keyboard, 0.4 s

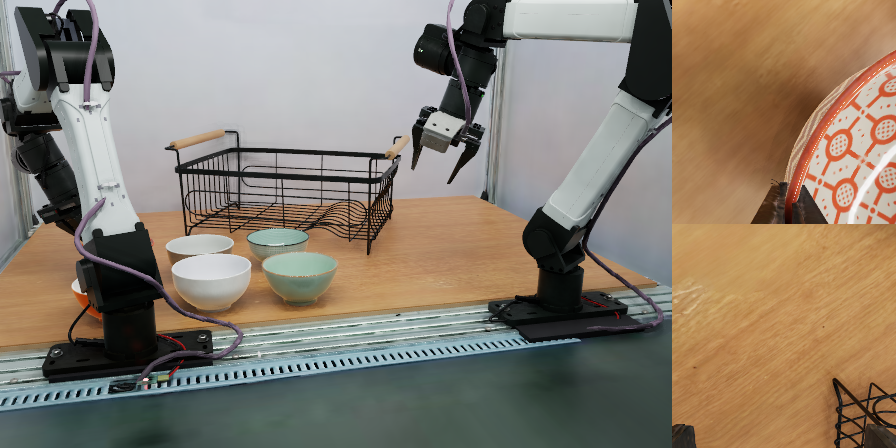R 158 175 971, -32 95 8, -91 -33 26, 60. L -412 307 999, 39 92 8, 85 -33 -42, 3. Camera 371, 0 26 96, 100 0 0

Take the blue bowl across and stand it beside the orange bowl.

L> r1 x3
